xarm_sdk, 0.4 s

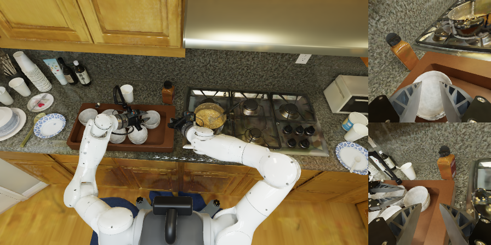R 546 19 229, 74 45 -50, 32 -89 -32, 27. L 611 180 160, 60 -59 -53, -79 -51 -33, 28. Camera -81 -24 1113, 56 -1 -83, 2 -100 2
right.set_servo_cartesian([545.6, 19.4, 229.0, -147.3, -53.2, -7.5])
right.set_gripper_position(271)
left.set_servo_cartesian([611.0, 179.8, 160.1, -148.4, -51.4, -82.7])
left.set_gripper_position(281)

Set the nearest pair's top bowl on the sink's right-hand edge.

right.set_servo_cartesian([546.7, 20.0, 229.5, -146.8, -53.2, -7.8])
right.set_gripper_position(267)
left.set_servo_cartesian([612.4, 166.0, 139.6, -154.6, -44.2, -80.8])
left.set_gripper_position(268)
